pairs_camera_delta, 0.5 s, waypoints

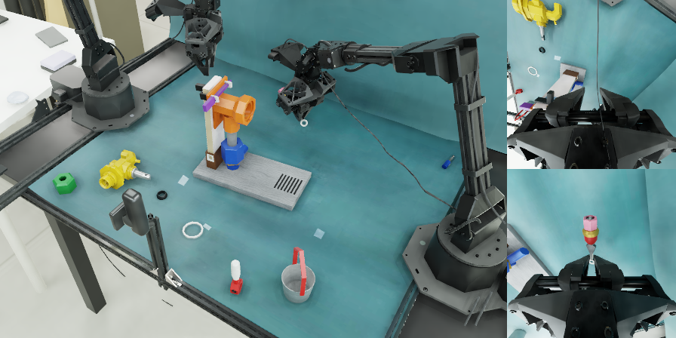R 117 -142 1221, -13 53 84, 81 -44 40, 7. L -105 -238 1098, 0 74 67, 18 -66 73, 33. Camera 796, 0 -73 -69

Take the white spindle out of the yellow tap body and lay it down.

R: position x=+9 y=+3 z=+1 rotation rx=-15.9 ry=+7.3 rz=-6.9 grip=-7 | L: position x=-57 y=+34 z=-14 rotation rx=+0.2 ry=-1.9 rz=-0.7 grip=+1
